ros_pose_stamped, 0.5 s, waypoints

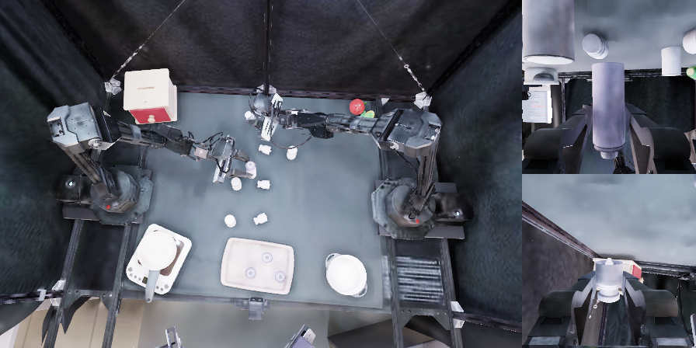R 277 53 98, 31 79 -54, -95 27 -15, 23. L 89 36 96, -17 -92 -35, 98 -19 2, 31. Camera -235 -12 1015, 32 1 -95, 5 -100 0
right_pose: {position: {x: 0.2769, y: 0.0530, z: 0.0977}, orientation: {x: -0.556, y: 0.677, z: 0.234, w: 0.421}}
right_gripper: {position: 0.0231}
left_pose: {position: {x: 0.0886, y: 0.0358, z: 0.0957}, orientation: {x: 0.636, y: 0.520, z: -0.435, w: 0.368}}
left_gripper: {position: 0.0311}

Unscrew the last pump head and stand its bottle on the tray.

right_pose: {position: {x: 0.2923, y: 0.0292, z: 0.0501}, orientation: {x: -0.539, y: 0.798, z: 0.090, w: 0.255}}
right_gripper: {position: 0.0000}
left_pose: {position: {x: -0.0715, y: 0.0354, z: 0.0981}, orientation: {x: 0.640, y: 0.520, z: -0.434, w: 0.364}}
left_gripper: {position: 0.0004}
